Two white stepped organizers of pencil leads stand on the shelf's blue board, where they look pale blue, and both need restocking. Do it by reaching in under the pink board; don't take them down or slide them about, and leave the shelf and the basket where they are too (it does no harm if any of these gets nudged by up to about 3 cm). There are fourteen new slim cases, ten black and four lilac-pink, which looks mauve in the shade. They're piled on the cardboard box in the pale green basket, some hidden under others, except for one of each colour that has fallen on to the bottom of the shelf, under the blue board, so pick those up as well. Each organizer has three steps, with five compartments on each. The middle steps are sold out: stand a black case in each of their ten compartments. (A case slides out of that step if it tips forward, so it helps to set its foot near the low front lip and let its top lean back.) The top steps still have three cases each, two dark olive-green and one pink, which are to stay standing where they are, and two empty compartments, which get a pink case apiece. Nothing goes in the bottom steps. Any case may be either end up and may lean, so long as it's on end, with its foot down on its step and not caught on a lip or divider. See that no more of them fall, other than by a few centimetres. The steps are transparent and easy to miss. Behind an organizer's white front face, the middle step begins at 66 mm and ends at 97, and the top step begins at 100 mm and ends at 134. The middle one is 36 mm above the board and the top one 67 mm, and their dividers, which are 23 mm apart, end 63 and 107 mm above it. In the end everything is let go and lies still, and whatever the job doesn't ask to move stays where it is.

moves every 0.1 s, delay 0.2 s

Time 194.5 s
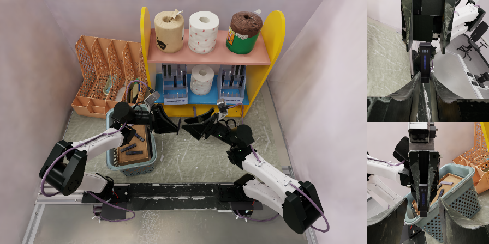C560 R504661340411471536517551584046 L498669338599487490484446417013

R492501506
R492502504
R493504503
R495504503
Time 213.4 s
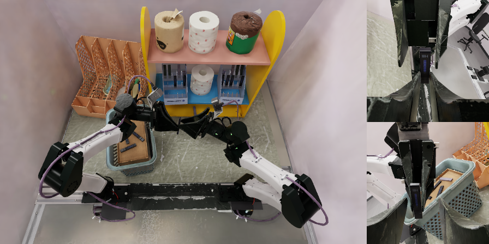C560 R501664342410476535517555582046 L499667339599494486485447417012

R498486497504499502500
R499486498503499502500
R499486498503499502500
R500488498503499502500
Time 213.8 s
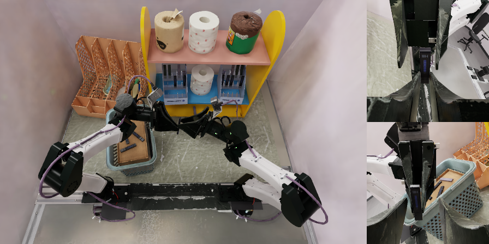C560 R500664342409476535517555582046 L499667339599494486485447417012

R500494498
R500498498
R500498498
R500498498
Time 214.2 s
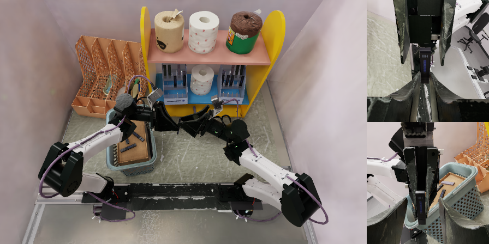C560 R500661342410474534516554583046 L499667339599494486485447417012

R500498498
R500498498
R500498498
R500499498
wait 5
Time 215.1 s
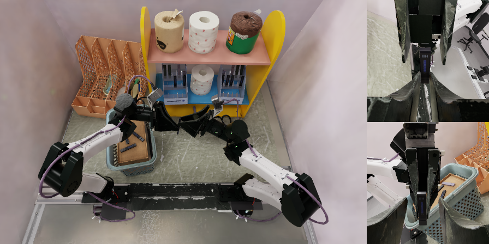C560 R500661342410473534516553583046 L499667339599494486485447417012

hold
R500501500500500500461
R500501500500500500461
R500501500500500500472
R500501500500500500495
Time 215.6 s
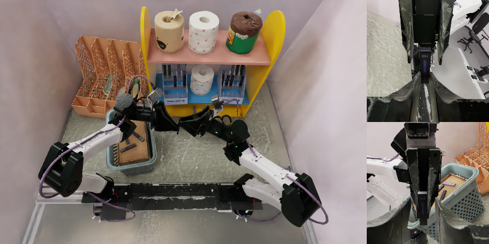C560 R500661342410473534515553584024 L499667339599494486484447417013

R500501500500500500495
R500501500500500500495
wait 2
L500500500500500500519
L500500500500500500519
L499500500500500500517
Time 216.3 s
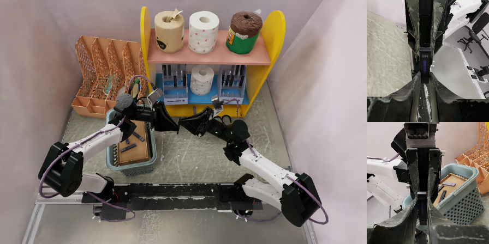C560 R500660342410473534515553584012 L499667339599494485484447417013

R500502501 L500500500
R509507499500503499490 L490503502500496501500
R518511496501506499490 L480504505500493501500
R529512503504513498490 L471509507501487503500
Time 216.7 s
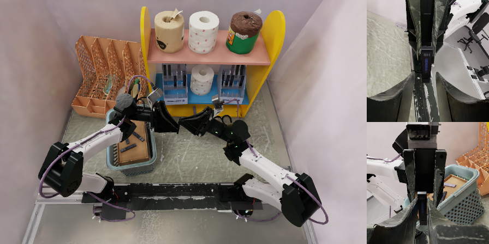C560 R500660341410472533515552584012 L499667339599494485484447417030

R537510513508520497490 L466514508502482504500
R538509528509526495490 L472520506502482507500
R536513538507529493490 L478523505502482510500
R535514545505530492490 L483525505502484512500
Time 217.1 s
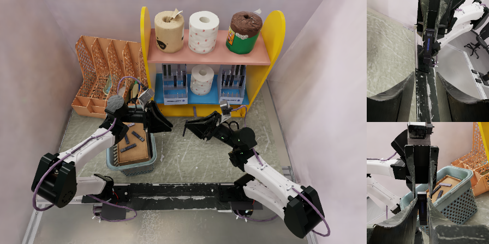C560 R508660339413468538521546586012 L491667339600495496494448415030

R537514548504530491490 L484528505502484514500
R529514538502523492490 L488526506500488512500
R530512536501522493490 L487525506501489513500
R531509536501522493490 L487522505502490514500
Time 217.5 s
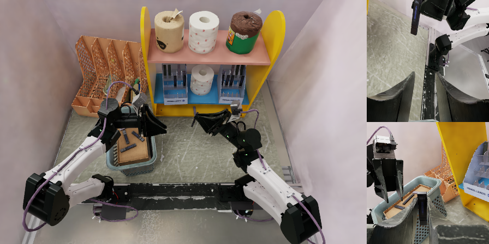C560 R517661349423468555544537582012 L487669338599503510510452413030

R531508535500521493490 L488516504504492512500
R533506539500522493490 L486510502506493512505
R535503540501523493490 L485508501507494513505
R535498539502522494490 L486509501506494513500
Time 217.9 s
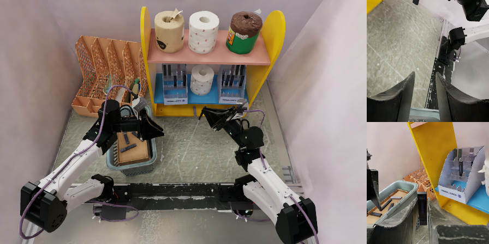C560 R524663358432470567559532574012 L483675338597514519523453415031

R537495539502522494490 L484509499506494515500
R539492539503522494490 L482511499506494516500
R537491537503521494490 L482510498506495516500
R539491537503522494490 L480511497506496517500
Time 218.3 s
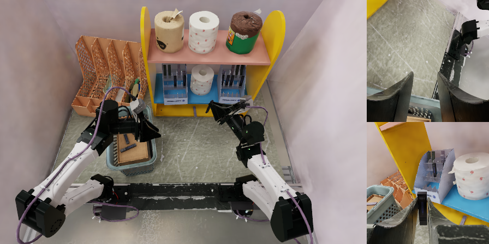C560 R531665366442473577571529564012 L480676338594523525532459415035

R540490536504523493490 L479511496505496518500
R541488535505522493490 L478511496505497518500
R543488537506523492490 L475510495505497520500
R544488537506524492490 L472511494505496522500
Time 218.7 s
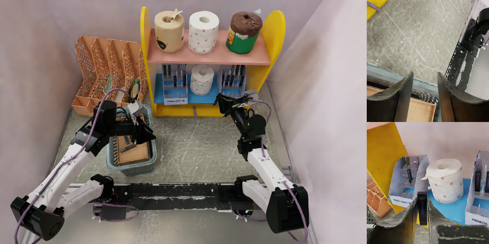C560 R541665378456476586584524549012 L474679337587538532544469416035

R538488531506521493490 L475509494504497519500
R539487530507522492490 L473509493504497520500
R542486531507524490490 L469510494504497522500
R537485526507521492490 L475507496503498518500
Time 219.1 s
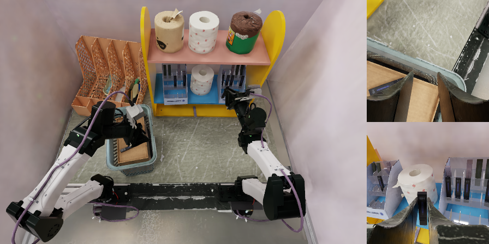C560 R550666388470477592592517535012 L467681335577552537552481417035

R540487527506523490490 L473506495503499520500
R542488528506525489490 L472506494502499522500
R537487524506522491490 L478505496502500518500
R532495525502518493490 L478505497500501519500
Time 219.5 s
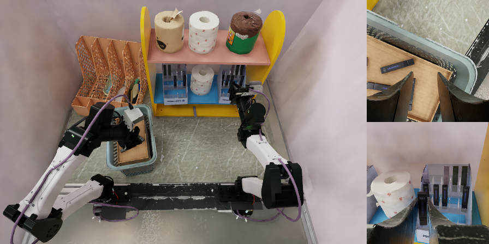C560 R558666396483476596598508520012 L460682333566564540558492419035

R526500523500513495490 L479508498498501519500
R523500523500511497490 L481505498498502518500
R519503522499509498490 L481505498498503519500
R516502518499507498490 L481506497498503520500
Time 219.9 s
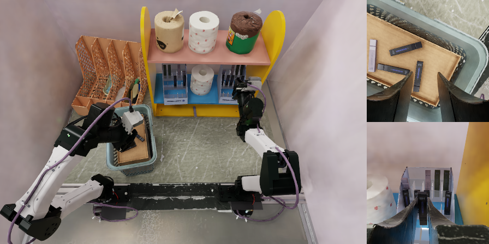C560 R563668402493477597600502508012 L454682331555572541559501419035

R515498515500506499490 L482504498498504519500
R514494510501505499490 L483503498498504517500
R513492507502505499490 L484503499498503515500
R512491505502504499490 L486503499497503514500
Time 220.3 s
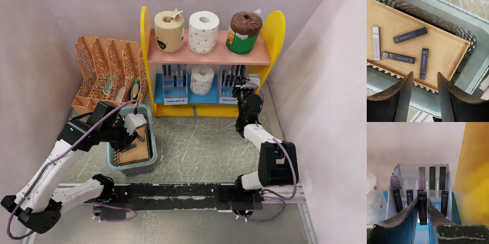C560 R565672407496481598600501504012 L450683330543582537556509417035

R511491504502504499490 L487503499497504513500
R511491504502504499490 L491502500498503510500
R510491504502504499490 L492503500498503508500
R509493504502504499490 L493502500498502507500
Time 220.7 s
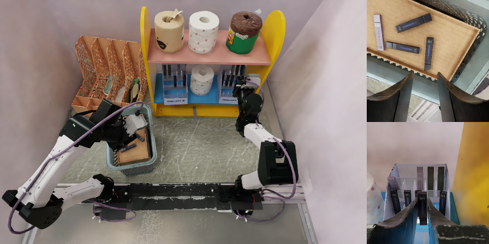C560 R566672408497481598600501504012 L446684329533588535553513416035

R506496502501503499490 L495501501498502506500
R503500501 L497501502499502504500
L499501502499502503500
hold
